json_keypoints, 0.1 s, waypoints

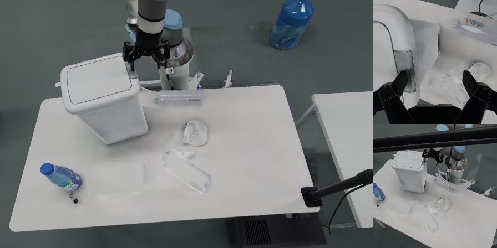R 393 118 331, 17 -19 -97, -66 70 -26, 88. Camera 813 479 952, -41 -20 -89, -42 91 -1
{"arm": {"points": [372.1, 140.5, 447.3, 428.6, 79.8, 345.3, 357.4, 155.5, 317.5]}}

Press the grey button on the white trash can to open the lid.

{"arm": {"points": [371.8, 141.0, 441.1, 428.8, 80.1, 339.4, 357.6, 155.7, 311.2]}}
